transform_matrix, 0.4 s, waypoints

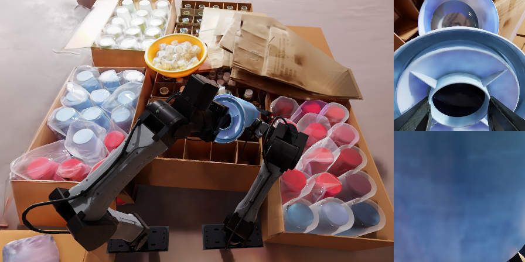R 458 -292 394, 76 64 2, 42 -52 74, 91. L 261 -117 638, 49 -57 -66, 55 -39 74, 56. Camera -108 -28 1127, 56 -3 -83, -4 -100 1
right matrix: -0.489 0.420 0.764 0.458 0.556 -0.525 0.645 -0.292 0.672 0.740 0.023 0.394; gripper: 0.091
left matrix: 0.678 0.551 0.487 0.261 0.725 -0.389 -0.569 -0.117 -0.124 0.739 -0.663 0.638; gripper: 0.056

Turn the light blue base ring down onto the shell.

right matrix: -0.485 0.413 0.771 0.459 0.559 -0.531 0.637 -0.293 0.673 0.740 0.027 0.396; gripper: 0.050
left matrix: 0.685 0.536 0.494 0.322 0.717 -0.373 -0.589 -0.104 -0.131 0.758 -0.639 0.598; gripper: 0.015
